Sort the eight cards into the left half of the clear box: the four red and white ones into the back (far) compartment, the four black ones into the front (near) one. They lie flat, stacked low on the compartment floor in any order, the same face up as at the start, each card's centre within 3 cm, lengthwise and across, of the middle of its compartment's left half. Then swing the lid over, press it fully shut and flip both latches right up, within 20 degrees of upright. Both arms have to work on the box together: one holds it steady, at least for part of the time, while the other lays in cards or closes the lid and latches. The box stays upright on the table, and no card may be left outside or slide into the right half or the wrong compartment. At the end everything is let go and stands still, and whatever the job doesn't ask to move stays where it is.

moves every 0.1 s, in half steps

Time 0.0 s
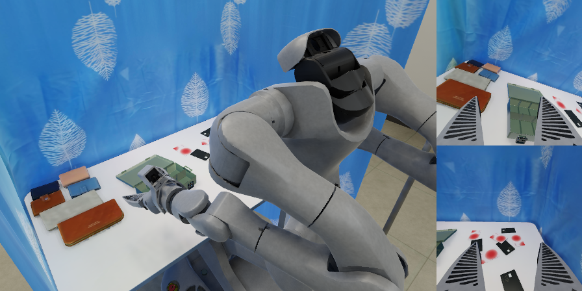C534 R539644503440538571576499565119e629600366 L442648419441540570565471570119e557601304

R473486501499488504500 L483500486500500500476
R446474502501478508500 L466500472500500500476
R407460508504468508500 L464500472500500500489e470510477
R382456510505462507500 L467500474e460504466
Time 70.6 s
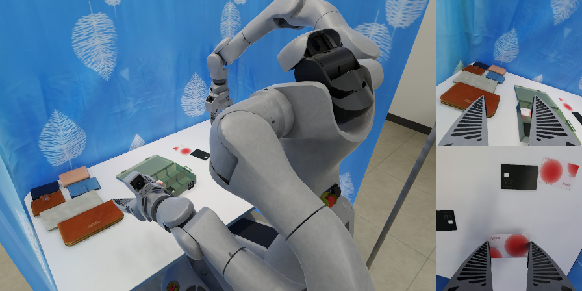C534 R504673535505599509412501548079e568543503 L434648412441540570565471571094e538595287

R418492396500452500500
R416496392502450501500
R417500391500450500500
R418500389500450500500
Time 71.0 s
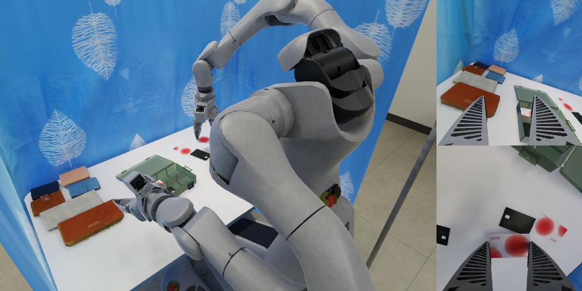C534 R487672514502599511401500516079e558540498 L434648412441540570565471571094e538595287

R418502389500450500500
R421504386498450499500
R420504388498450499500
R420506388500450500500
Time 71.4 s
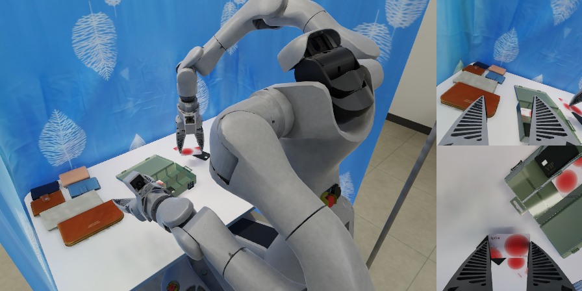C534 R473672495498599511401500485079e547541492 L434648412441540570565471571094e538595287

R420506388500450500500
R422506387498450499500
R422506387498450499500
R421506386498450499500
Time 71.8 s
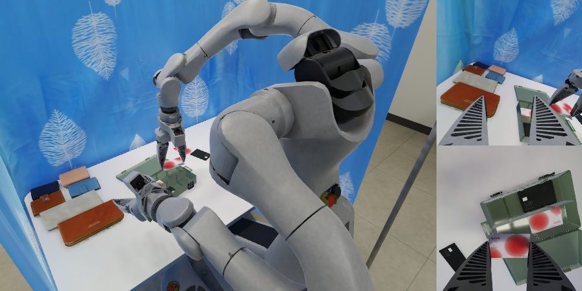C534 R454672471494599509414500448079e533548482 L434648412441540570565471571094e538595287

R427506394500454500500
R436508402500458500500
R455506426498470499500e467566459
R470506446498480499500e479562472
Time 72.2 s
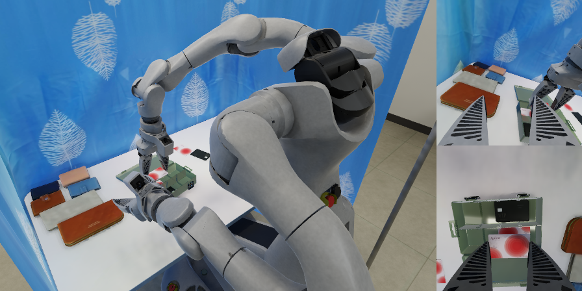C534 R442671455492599508430500428079e525557472 L434648412441540570565471571094e538595287

R489510475498492499500
R499508489
R501502496
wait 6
R497520500
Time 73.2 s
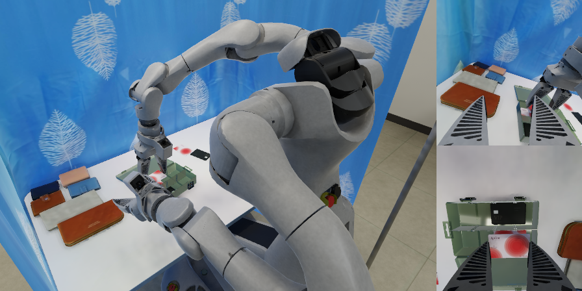C534 R441673453492599508432500427079e524562471 L434648412441540570565471571094e538595287

R496538499
R500548497
R503548497e500554494
R503538500e503550497
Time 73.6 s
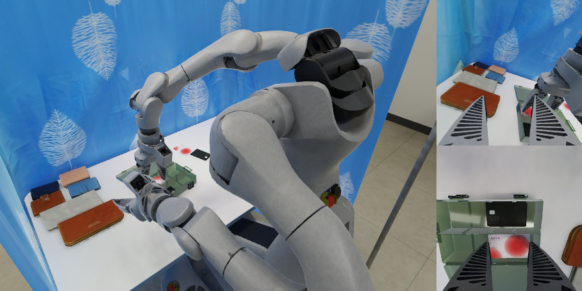C534 R441681452492599508433500426079e523568470 L434648412441540570565471571094e538595287

R506532500
R500516503498502499514
R499506504500502500508
hold
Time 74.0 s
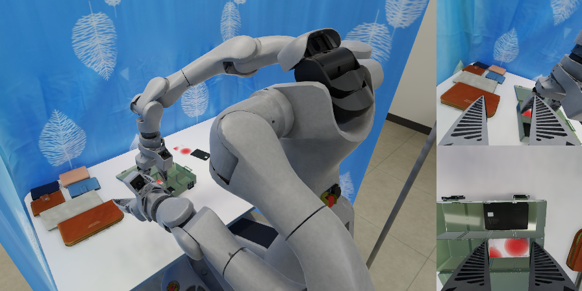C534 R441684452492599507432500427088e524572469 L434648412441540570565471571094e538595287

hold
R498498506
R498498506
R499472504
R499448504
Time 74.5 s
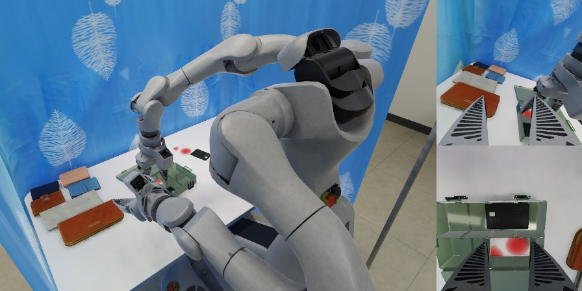C534 R441681453492599508432500427088e524570470 L434648412441540570565471571094e538595287

R497418500
R499402502
R499414502
R500434500
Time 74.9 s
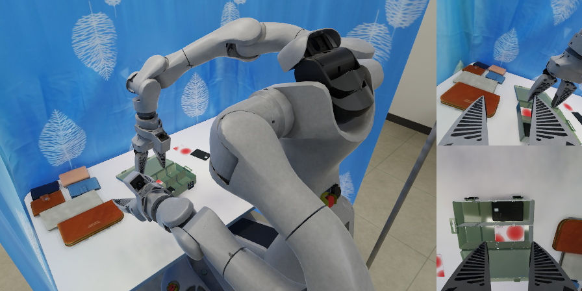C534 R441666453492599508432500427088e525561472 L434648412441540570565471571094e538595287

R503466497
R503488497
R502498494
R502500494
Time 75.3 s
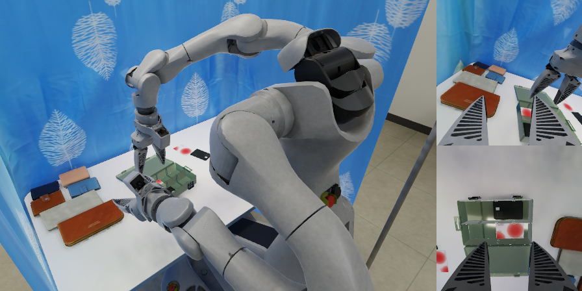C534 R441662453492599508432500427088e525558473 L434648412441540570565471571094e538595287

R502500494
R502500494
R501500496
hold
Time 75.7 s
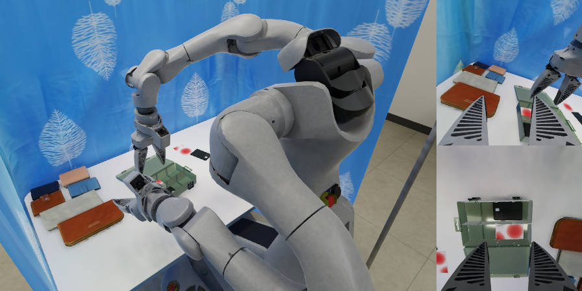C534 R441662453492599508432500427088e525558473 L434648412441540570565471571094e538595287

R502500501e502500501
R506502508497506500500e505494510
R514506520496514502500e514484520
R520510541497522503500e523472532
R527512554497530503500e532464540
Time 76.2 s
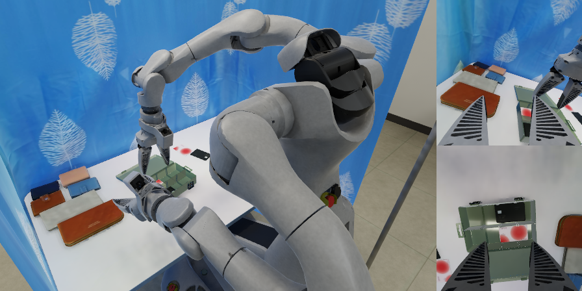C534 R444664455492600505426498432088e528556476 L434648412441540570565471571094e538595287

R537512568497536503500e541458545
R551514582499542504500e551452551
R566514595500548506500e563444553
R586514606500554506500e571442552
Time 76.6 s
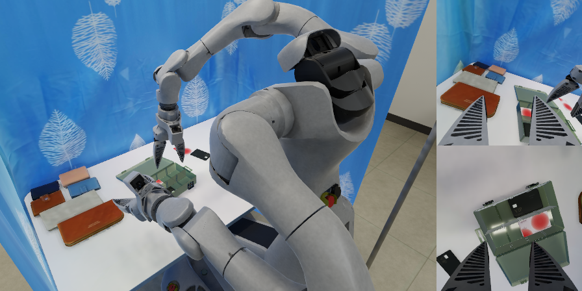C534 R457668471492600505409494460088e539546487 L434648412441540570565471571094e538595287

R603512613502556504500e579442549
R622510616506558502500e586444544
R637508611509558502500e588448538
R655506602510558501500e592452531
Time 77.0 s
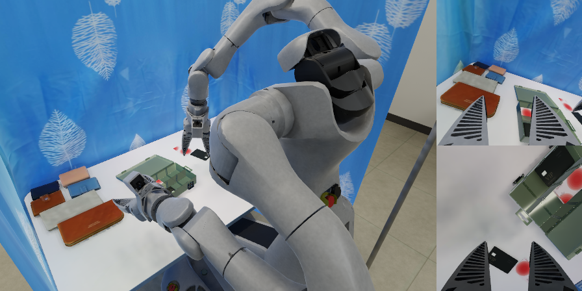C534 R483672491494599511400494499088e555535495 L434648412441540570565471571094e538595287

R666502588510556498500e591456525
R671498571511552496500e589464518
R668496553511544493500e583470513
R662494535511538491500e576478509
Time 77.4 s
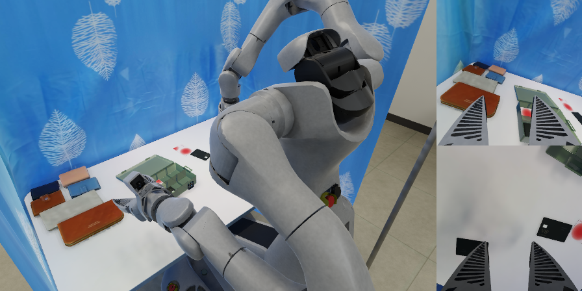C534 R517673503503598518405497532088e571529499 L434648412441540570565471571094e538595287

R642492521509532492500e566484506
R620492510508526494500e556488502
R590492505505518494500e541492501
R554494504504510495500e526496501
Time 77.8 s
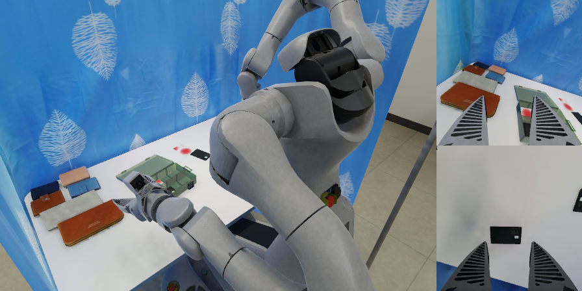C534 R538672504511597521411500546088e581527499 L434648412441540570565471571094e538595287

R522498505e510498501
R509500505
R506500505
R506500505
R506500505
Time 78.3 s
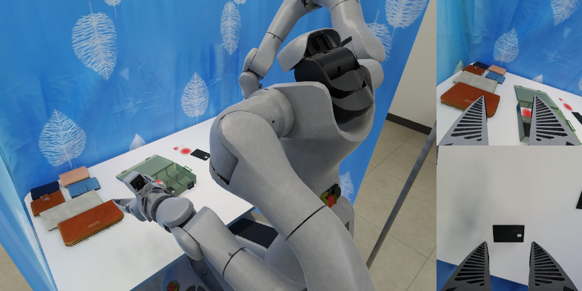C534 R540672504511597521412500547088e582526499 L434648412441540570565471571094e538595287

R505500504
R503498503
hold
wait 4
R502526501
